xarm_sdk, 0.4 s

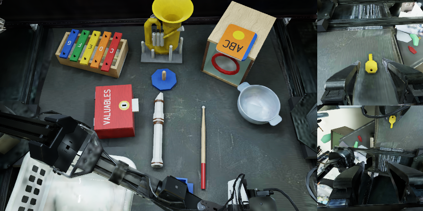R -260 -322 275, -25 1 -97, 97 2 -25, 41. L -231 -249 40, 1 -89 -46, -100 -2 1, 44. Camera -296 21 770, 45 -1 -89, -2 -100 -1
right.set_servo_cartesian([-259.9, -321.7, 274.7, -165.3, -0.7, 90.8])
right.set_gripper_position(581)
left.set_servo_cartesian([-230.7, -249.5, 39.9, 179.2, -62.8, -88.4])
left.set_gripper_position(628)

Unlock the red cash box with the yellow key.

right.set_servo_cartesian([-259.8, -321.7, 274.6, -165.4, -0.8, 91.0])
right.set_gripper_position(590)
left.set_servo_cartesian([-230.0, -252.7, 13.8, 180.3, -61.7, -89.3])
left.set_gripper_position(619)
